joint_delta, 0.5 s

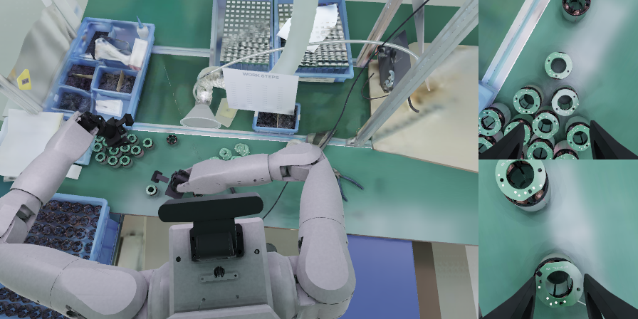R joints -60 -15 102 96 -90 -47 -32, 395 211 59, 13 35 -93, 91 -41 -2, 42. L joints 64 66 -84 -84 27 25 55, 605 386 157, 12 -34 -93, -94 -34 0, 55. Camera 39 -44 1306, 35 -2 -94, -9 -100 -1

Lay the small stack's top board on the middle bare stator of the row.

R489483489531478487485520 L500500500500500500500501
